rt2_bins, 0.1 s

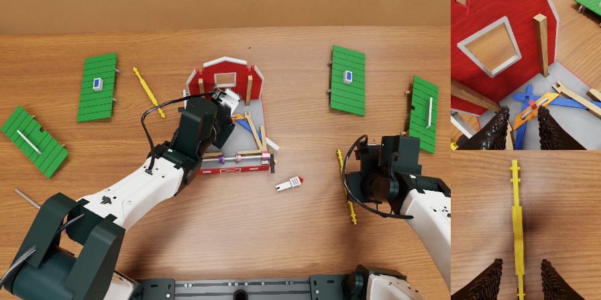R 237 -291 61, 28 -3 -96, 1 -100 4, 34. L 412 39 134, 76 -34 -55, -52 -83 -21, 27. Camera 67 33 789, 35 0 -94, -2 -100 0

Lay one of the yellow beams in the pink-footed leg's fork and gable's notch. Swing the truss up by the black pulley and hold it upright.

0 128 128 128 128 128 128 167 125 126 127 122 128 141 183
